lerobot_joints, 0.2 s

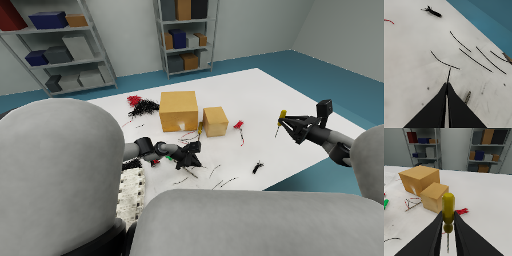R joints -18 108 -56 -126 66 -44 -16, 441 -279 248, 80 58 -17, 58 -81 0, 17. L joints -27 59 -62 -110 15 -3 -44, 353 30 50, -12 -79 -60, -99 14 2, 2. Torso joints 633. Base. Camera 61 58 594, 69 1 -73, 2 -100 1
{"right_j1.pos": -18.4, "right_j2.pos": 108.3, "right_j3.pos": -55.5, "right_j4.pos": -125.8, "right_j5.pos": 66.4, "right_j6.pos": -43.5, "right_j7.pos": -16.4, "right_grip.pos": 19, "left_j1.pos": -26.9, "left_j2.pos": 59.3, "left_j3.pos": -62.0, "left_j4.pos": -110.2, "left_j5.pos": 15.3, "left_j6.pos": -2.6, "left_j7.pos": -43.8, "left_grip.pos": 2, "t1.pos": 632.8, "forward.pos": 0.0, "left.pos": 0.0, "turn_left.pos": 0.0}

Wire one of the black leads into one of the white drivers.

{"right_j1.pos": -18.4, "right_j2.pos": 108.3, "right_j3.pos": -55.5, "right_j4.pos": -125.8, "right_j5.pos": 66.4, "right_j6.pos": -43.5, "right_j7.pos": -16.4, "right_grip.pos": 0, "left_j1.pos": -27.1, "left_j2.pos": 60.4, "left_j3.pos": -62.1, "left_j4.pos": -110.7, "left_j5.pos": 15.6, "left_j6.pos": -3.0, "left_j7.pos": -43.8, "left_grip.pos": 0, "t1.pos": 632.8, "forward.pos": 0.0, "left.pos": 0.0, "turn_left.pos": 0.0}
